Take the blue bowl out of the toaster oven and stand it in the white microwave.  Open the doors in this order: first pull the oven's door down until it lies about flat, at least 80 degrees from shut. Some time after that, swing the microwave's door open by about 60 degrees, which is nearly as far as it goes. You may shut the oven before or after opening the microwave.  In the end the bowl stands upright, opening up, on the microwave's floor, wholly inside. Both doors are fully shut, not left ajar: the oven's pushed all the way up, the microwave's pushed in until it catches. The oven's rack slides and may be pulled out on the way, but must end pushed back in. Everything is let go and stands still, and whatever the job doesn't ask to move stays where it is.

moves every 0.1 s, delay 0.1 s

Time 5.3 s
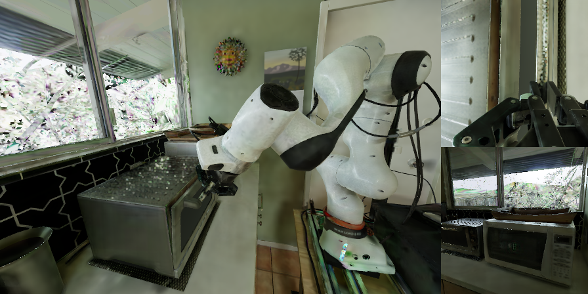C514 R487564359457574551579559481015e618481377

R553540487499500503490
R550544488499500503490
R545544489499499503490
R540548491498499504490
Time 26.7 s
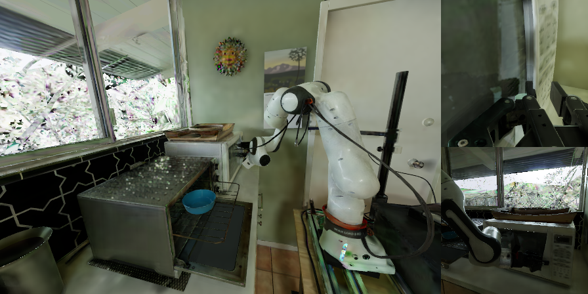C514 R540586545477515596597508522022e584492410

R498502504500501501480
R501502505500501500489
R505503502500503500489
R510503500500505500491
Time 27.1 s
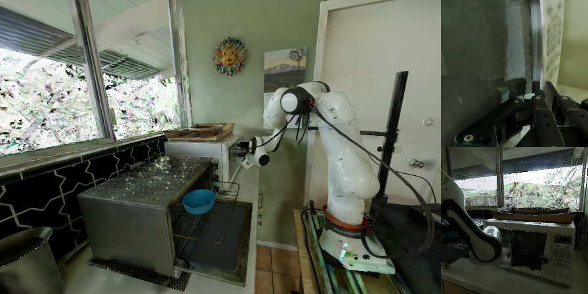C514 R538586545476515596597508523010e584492410

R524503493500509500491
R538503487500514500491
R539503487500514500491
R550503480500517500491
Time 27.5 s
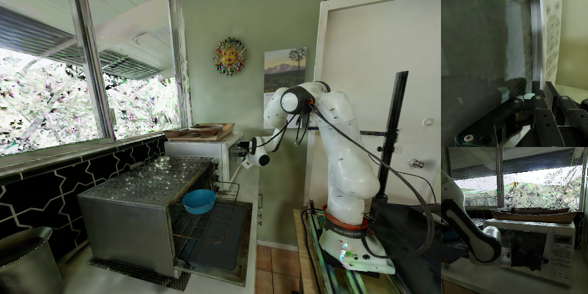C514 R540586544478515596597508521010e585491409

R556503475500520500491
R561503471500521500491
R552503474500519500491
R550503472500519500491
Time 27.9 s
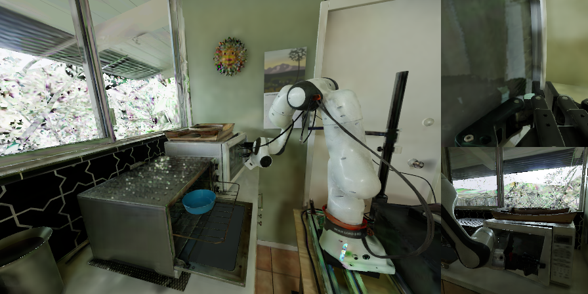C514 R552586539491515599599508508010e591488406

R551503469500519500491
R554503465500521500491
R547503469500518500491
R546503466499519500491
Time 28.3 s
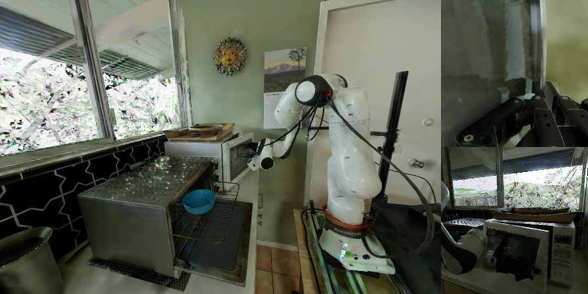C514 R562586533502514599600509497010e596486403

R546503462499519500491
R549503458499521500491
R542503463499518500491
R541503460499519500491
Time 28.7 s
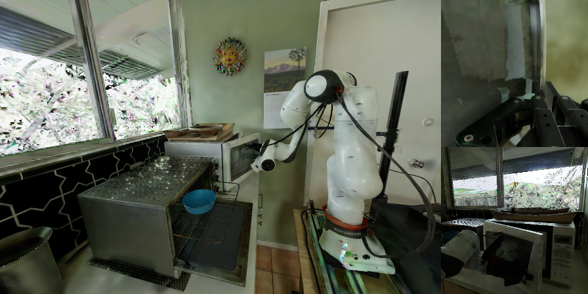C514 R573586524516514598598509483010e603483400

R541503457499519500491
R543503452499521500491
R537503458498518500491
R535503455498518500491
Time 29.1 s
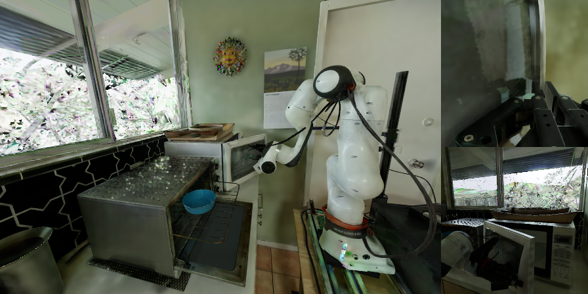C514 R581586515528513595595510471010e609482397

R534503453498519500491
R536503447498520500491
R530503454497518500491
R527503453497518499491
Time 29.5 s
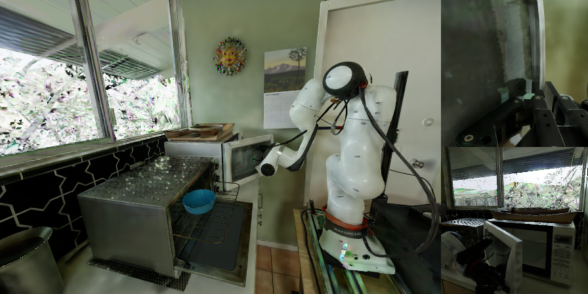C514 R589586504540513591590510458010e613481395

R526503451497518500491
R527503446497519500491
R522503454496517500491
R519503452496517500491
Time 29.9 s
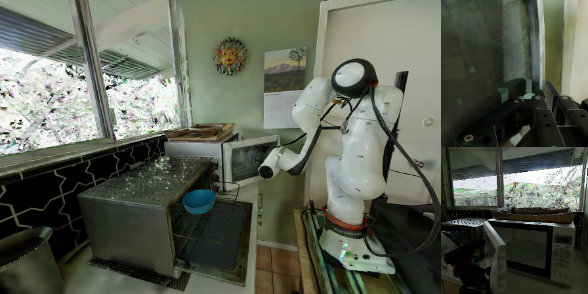C514 R595586493552512585584511447010e616481392

R518503450496517500491
R518503445496519500491
R514503453497516500491
R512503453497516500491
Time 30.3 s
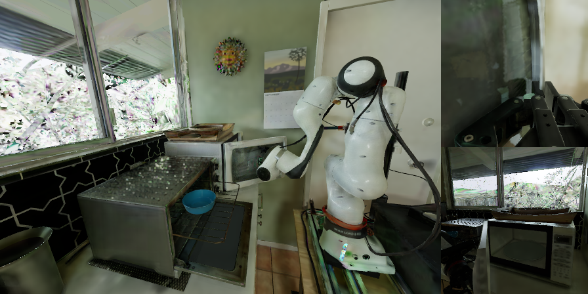C514 R600586481563513577576510436010e618481391

R511503451497516500491
R509503452497516500491
R507503455497515501491
R505503460497513501491
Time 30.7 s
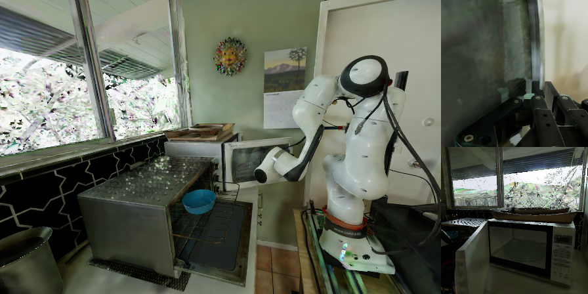C514 R603586471570513570569510429010e617481390

R503503471497510501491
R501503479497508501491
R500503485498506501517
R499503486498505501517
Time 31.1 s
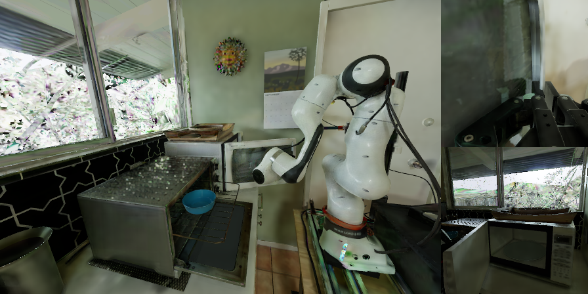C514 R604586465574513566565510425010e617481390

R497503486498505501517
R499500486498504498507
R494499485498504497500
R489498484498504497500
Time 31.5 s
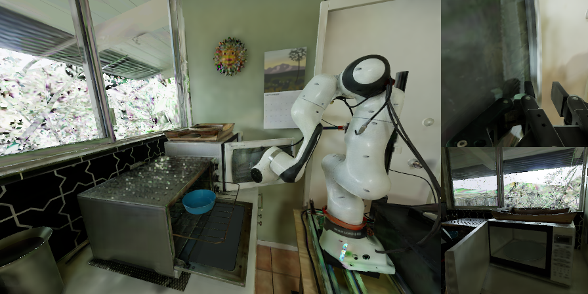C514 R601587464574516565564512424027e616481390

R478484483497503501500
R469471482496502506500
R474451472493505512500
R485435462490507516500
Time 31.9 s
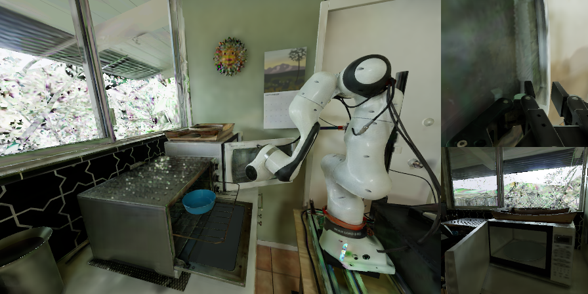C514 R590582462572521566564517425027e620481389

R495426454487509519507
R503423450485509522507
R506425448484508523510
R507427448484507523505
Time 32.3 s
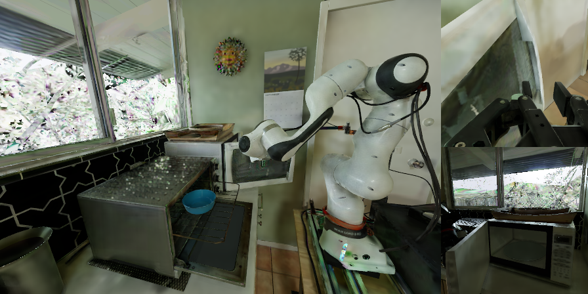C514 R584561452570542558553526419034e639484386

R505430448484507522505
R503431448485507521500
R505452460487504513500
R506472471490502505500
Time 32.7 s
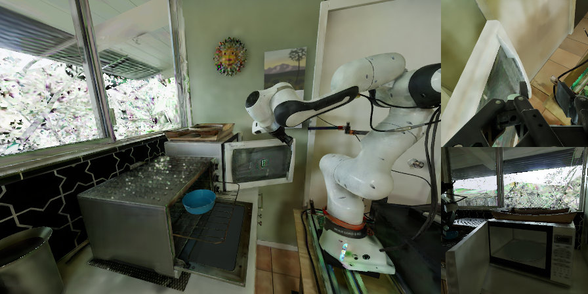C514 R583543442560562551541530414039e654490384

R508490480492500498500
R509500483493500494500
R509501484493500493500
R509501485494500493500
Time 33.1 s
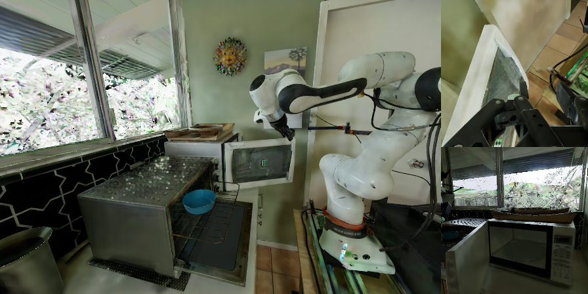C514 R583538439557567547538529412039e658492384

R507500488495499495500
R504498492497499497500
R502498496
R501498499
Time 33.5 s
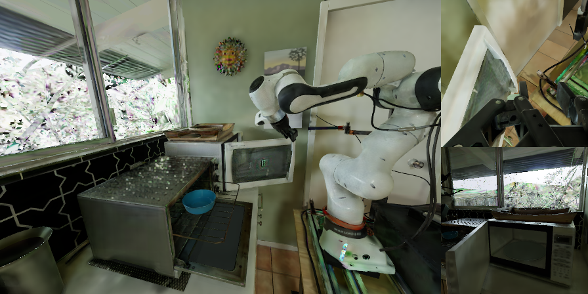C514 R585539436560566545540524412039e657492383

hold
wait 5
R500502499e500500499
R497505496497499500500e499500498
R494511490494497501500e499499497
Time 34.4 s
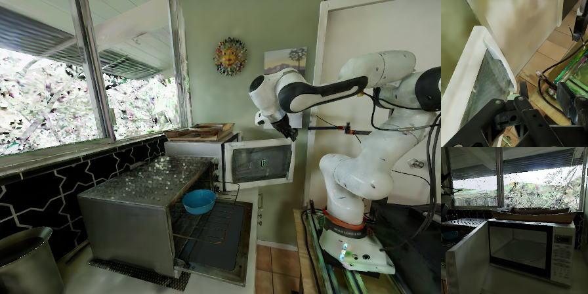C514 R585538435560567545540523411039e657492383

R489517483490495501500e499499496
R483524476486492502500e498499494
R478530470483489503500e498499491
R474535463480487504500e498499489
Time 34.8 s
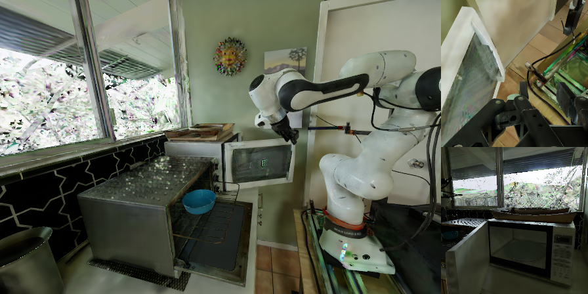C514 R582542429557572539544513411039e657491383

R472539457477486505500e498499487
R470542450474484506500e498499485
R468543444472484507500e498499484
R466543438471483509500e498500483
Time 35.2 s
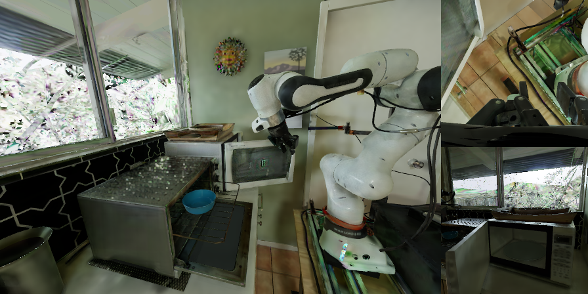C514 R574552415549583527556494417039e656491381

R463541433470483511500e498500483
R460538429469483513500e498500482
R458534427468484516500e498500482
R456530426468486518500e498501481
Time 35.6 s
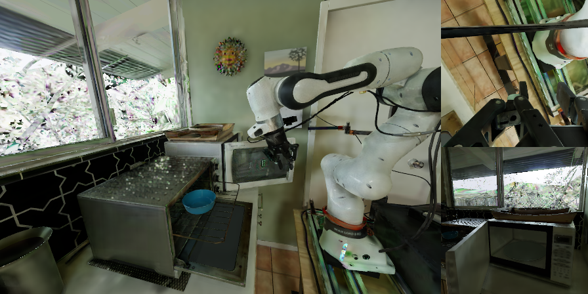C514 R562562392536593504571475434039e654490377

R454525428469488520500e498501481
R451520431470490522500e497501480
R449515435472492524500e497501480
R447511442474494525500e496501480
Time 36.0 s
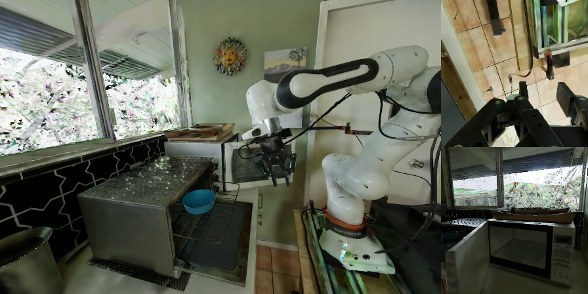C514 R546567364516594470585472456039e653490373

R446507450476497526500e496501481
R445504459478500527500e496501481
R445502469481503527500e496501482
R446501480484506527500e496502482
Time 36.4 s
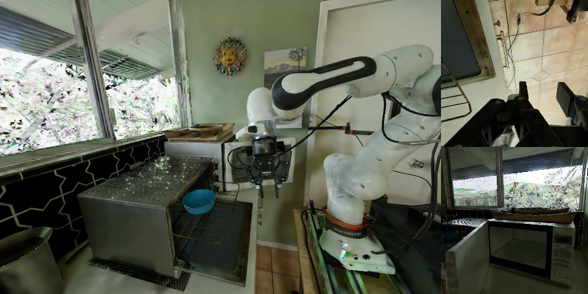C514 R531565349496586448592483465039e651490369

R448501490487509526500e496502483
R451502500489512525500e496502483
R455504509492514523500e496502484
R459507518495515521500e496502484
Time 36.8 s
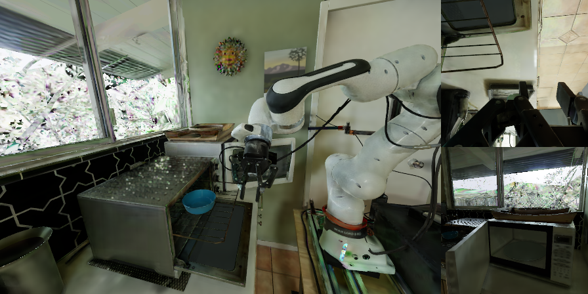C514 R513561342468568435591503458039e649490365

R464510525497516519500e496502485
R469512530499517517500e496502486
R474515534500517515500e496502487
R479517536502517512500e496502488
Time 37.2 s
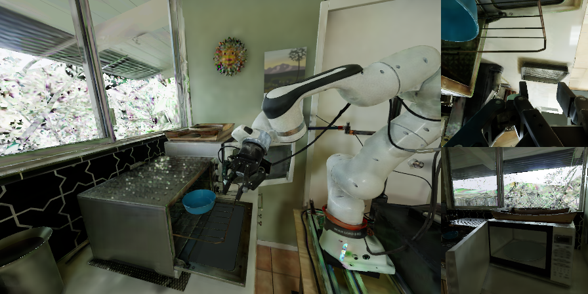C514 R501560346446556437581516444039e648490361

R484518536503516510500e497502489
R489519535504515507500e497502490
R493519533504514505500e498502491
R496519531504512504500e498502492
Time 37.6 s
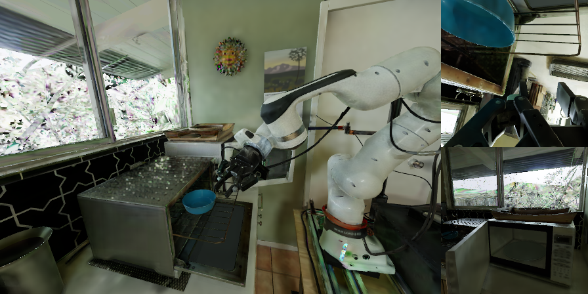C514 R496561353434550444572523435039e646490359

R499518527505510503500e499502493
R501517522505507501500e499502494
R503515518504505500500e500502495
R504514515504504499500
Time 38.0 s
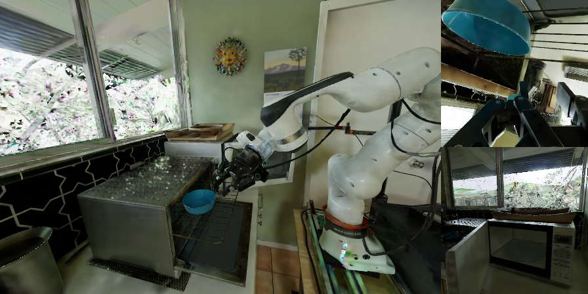C514 R494562357428547449567526430039e646490358

R504514514504504499500
R504514512504504499500
R505514512504503499500
R505511510503503499500
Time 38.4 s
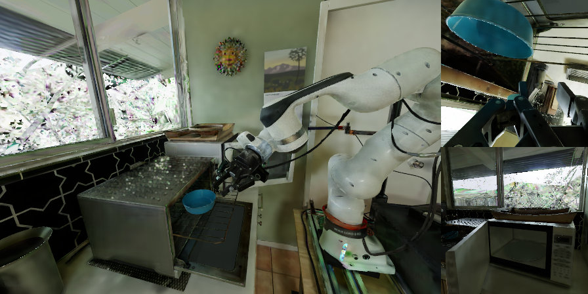C514 R494564358427548451565527429039e646490358

R503507507
R502502504
hold
R501498500
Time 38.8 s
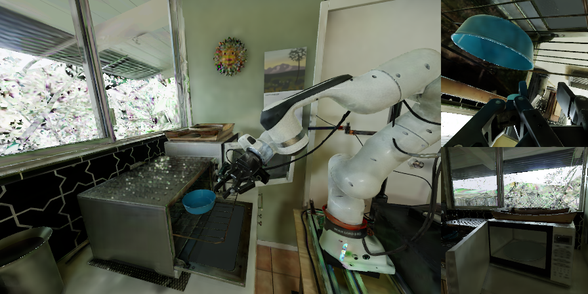C514 R495567361427550454564528428039e645490357

R501497499
R501498499
hold
hold
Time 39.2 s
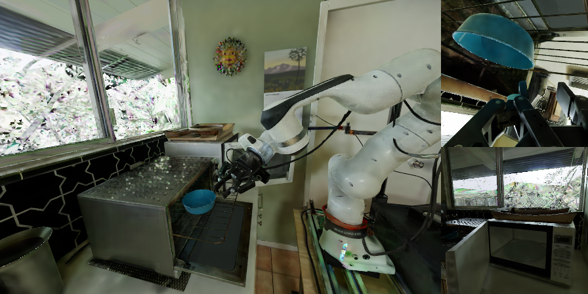C514 R495566360427550454564528429039e646490357

hold
hold
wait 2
R488508495
R477517490
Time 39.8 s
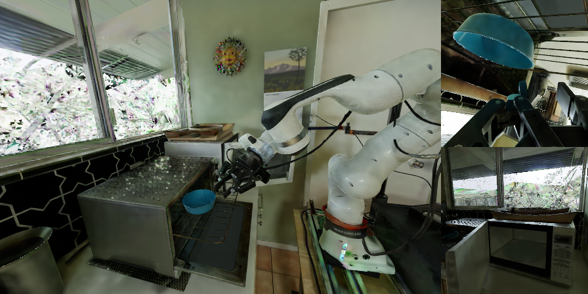C514 R495566360426550454564528428039e646490357

R471522488
R466525489
R464525491
R467522494
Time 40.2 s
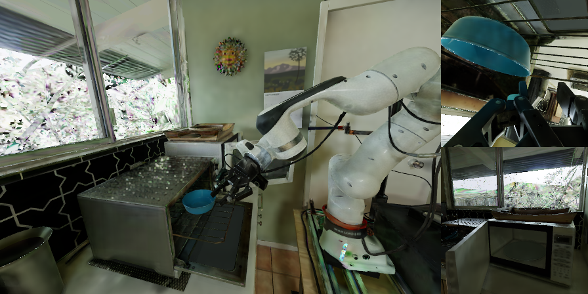C514 R491572356426549454564528428039e638487358

R471520496
R476515498
R480511499
R484506500
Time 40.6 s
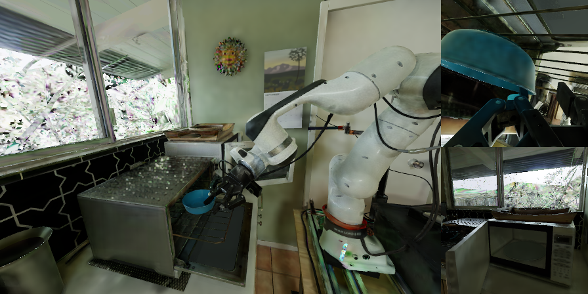C514 R486577355427550454564527428039e629484360

R487503500
R489501501500499501461
R491500501500499501461
R491500501500499501465
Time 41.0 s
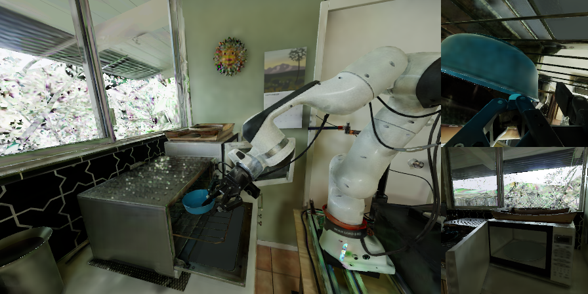C514 R485578355427550453564527428030e627484361

R491500501500499500475
R492501500500500500485
R494502500500500500493
R497502501501500500493
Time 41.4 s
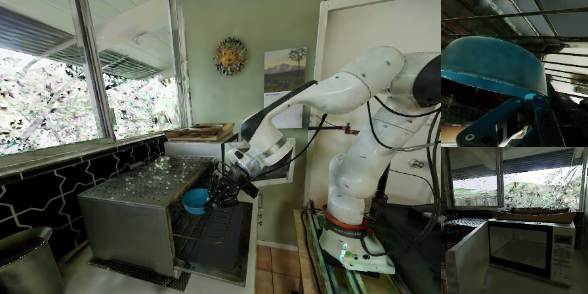C514 R483577355427549453564528428007e625483362

R499502501501500500493
R501502501
R502502501
R503502501
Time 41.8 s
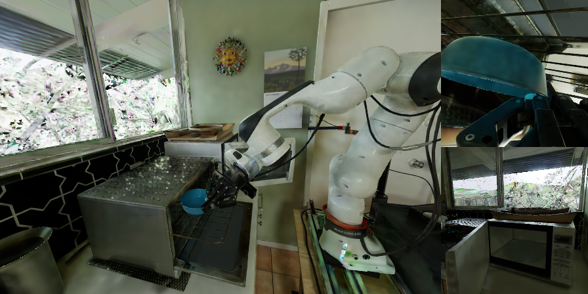C514 R482577355427549453564528429007e624483363

R503502501
R503499501
R503497500
R504492500
R506488500
R509483498
R513478496
R513479496
R513483496
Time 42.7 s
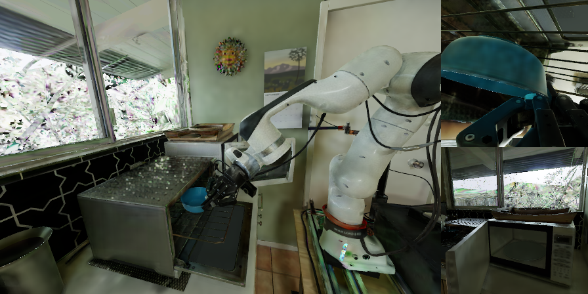C514 R482575355426549454564529429007e625483362

R512487496
R511491497
R510493497
R509493497
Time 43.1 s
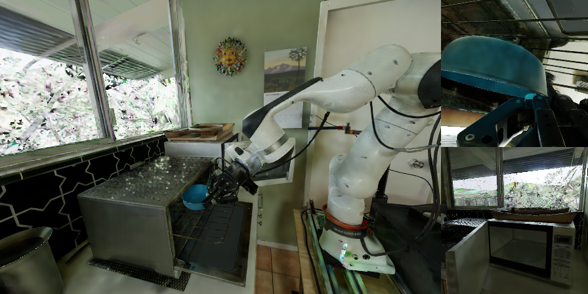C514 R483574355426549454564530429007e628484361

R508493497
R506494497
R504496498
R502499499
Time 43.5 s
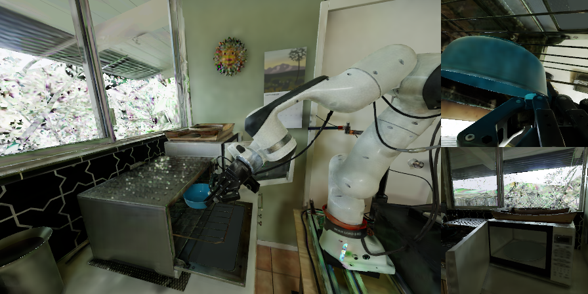C514 R485572355426550454564529429007e631485361

hold
hold
R498501499
R498501499
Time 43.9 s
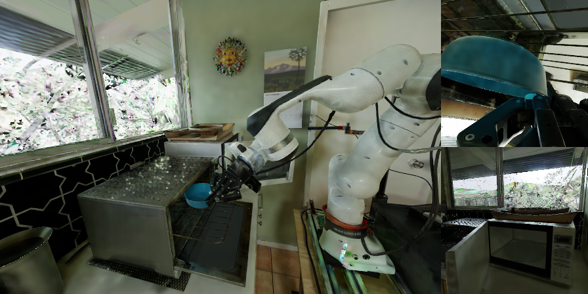C514 R486572354426550454564528429007e632485360

R498501500
R498501500
R498501501
R498501501
R498501501
R498501501
R498501501
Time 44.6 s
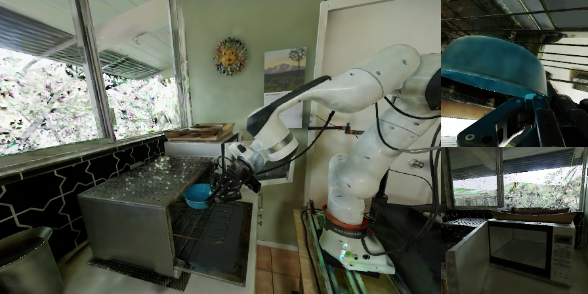C514 R486572354427549453564528429007e632485360

R498500501
R498499501
R498499501
R498498500
R498498500
R498499499
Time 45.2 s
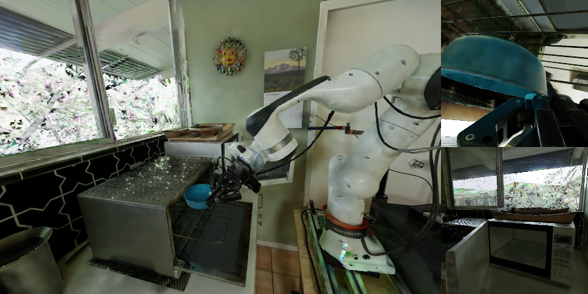C514 R486572354427549453564528428007e631485360

hold
hold
hold
hold
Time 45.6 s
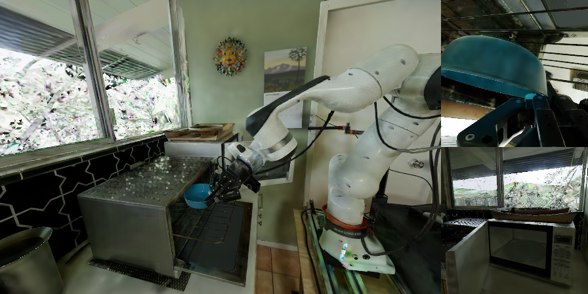C514 R485572354427549453564528429007e631485360

hold
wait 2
R515499500
R530498500
R545496499
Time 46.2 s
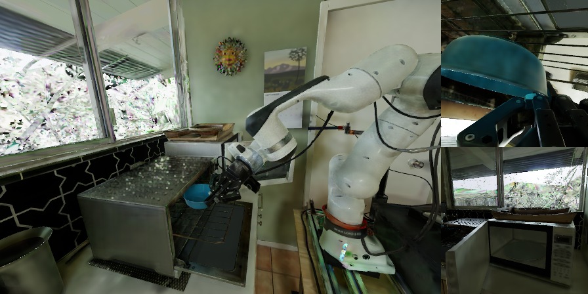C514 R486572355427550453564528429007e633486360

R545495499
R551482503
R554470508498502500494
R548451518497504500494
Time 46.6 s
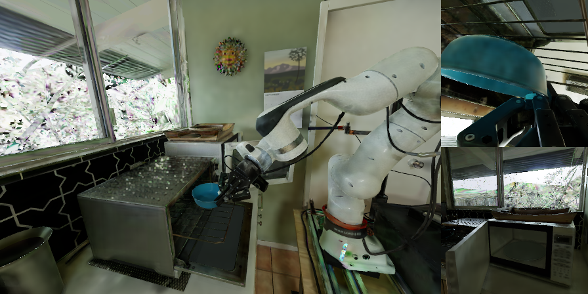C514 R494571355427551454565529430007e642489358

R542437524497505500494
R536430529497505501494
R532430531496505501494
R531438536496506500494
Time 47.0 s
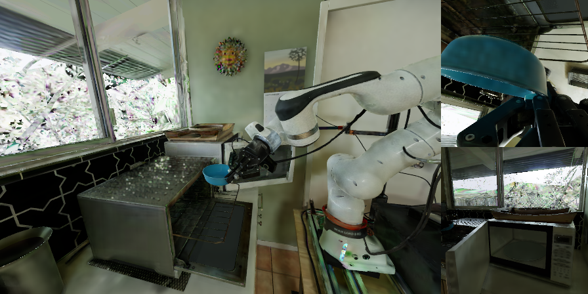C514 R503551365425551457563531428007e660499355

R529445542496507499494
R526457544496507499494
R523466543496507499494
R521474539496506499494
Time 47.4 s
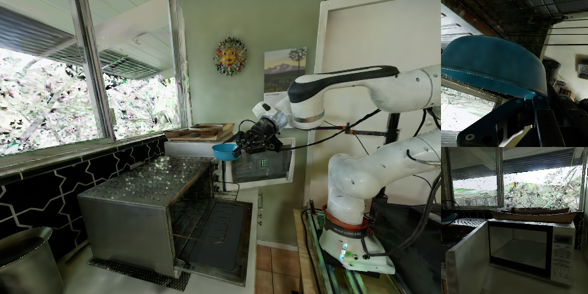C514 R510537378423550461558531424007e667506351

R520480538497505499494
R520484538497505499494
R521486540496505499494
R516489528496504499494
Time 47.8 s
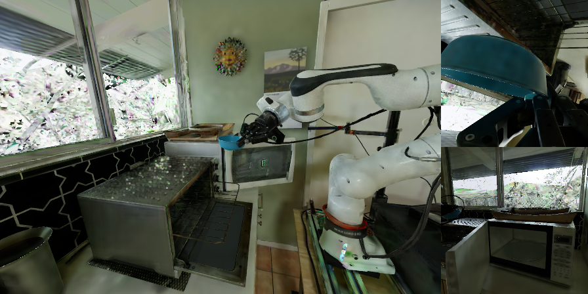C514 R515533392421550465554531421007e666508349

R516490529496504499494
R516491531497504499494
R518491537497504499494
R515492530497503499494
